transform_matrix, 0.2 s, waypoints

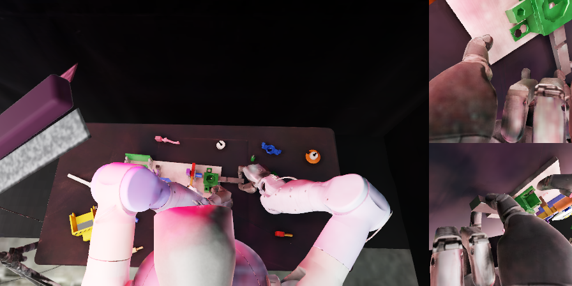R 422 -147 36, 4 35 -93, -99 14 1, 17, tips -49 -76 197, -46 -101 197, -28 -74 101, -8 -76 93, 11 -84 84. L 353 -45 51, 55 14 -82, 22 -98 -2, 67, tips -56 58 198, -56 137 198, -28 79 96, -7 80 91, 12 87 82. Camera 74 -35 1201, 41 -1 -91, -3 -100 0
right matrix: -0.132 -0.990 0.045 0.422 -0.925 0.139 0.353 -0.147 -0.356 0.005 -0.934 0.036; gripper: 0.017; thumb: -0.049 -0.076 0.197; index: -0.046 -0.101 0.197; middle: -0.028 -0.074 0.101; ring: -0.008 -0.076 0.093; little: 0.011 -0.084 0.084
left matrix: 0.805 0.215 0.554 0.353 0.164 -0.976 0.140 -0.045 0.571 -0.022 -0.821 0.051; gripper: 0.067; thumb: -0.056 0.058 0.198; index: -0.056 0.137 0.198; middle: -0.028 0.079 0.096; ring: -0.007 0.080 0.091; little: 0.012 0.087 0.082

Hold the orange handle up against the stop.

right matrix: -0.133 -0.990 0.045 0.423 -0.925 0.140 0.354 -0.144 -0.357 0.005 -0.934 0.036; gripper: 0.000; thumb: -0.049 -0.075 0.197
left matrix: 0.805 0.216 0.553 0.353 0.165 -0.976 0.141 -0.045 0.570 -0.022 -0.821 0.051; gripper: 0.068; index: -0.055 0.136 0.198
